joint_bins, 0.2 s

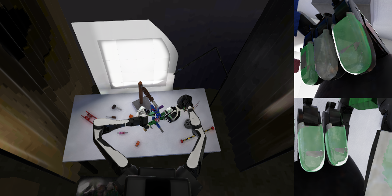R joints -23 -102 141 37 -84 -10, 445 -58 102, 11 99 -10, 13 9 99, 27, tips 45 103 74, 49 50 78, 24 79 11, 36 79 -5, 51 78 -21. L joints 17 -77 53 58 74 -87, 454 17 136, 47 -77 -43, 56 64 -53, 20, tips 22 -97 66, 22 -49 70, 16 -78 7, 32 -76 -5, 50 -74 -17. Camera -192 45 1306, 56 2 -83, 3 -100 0

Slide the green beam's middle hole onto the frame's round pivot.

127 124 137 132 125 124 138 128 132 129 128 124 129 128 128 128 128 128 128 128 128 128 128 128 128 128 128 128 11 128 128 128 128 128 128 128 128 128 128 128 128 128 128 128
